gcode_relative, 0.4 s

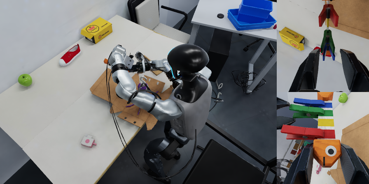R 367 -10 173, 67 74 -1, 36 -34 -87, 34. L 402 39 250, 51 -24 -82, -24 88 -41, 31. Camera -145 516 958, 37 -46 -81, -78 -63 0

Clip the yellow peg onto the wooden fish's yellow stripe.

T1 G91 G1 X0.0 Y0.0 Z0.0 A0.0 B0.0 C0.0 S19.6
T2 G91 G1 X-43.7 Y-22.3 Z18.4 A-0.6 B2.0 C-0.8 S32.2
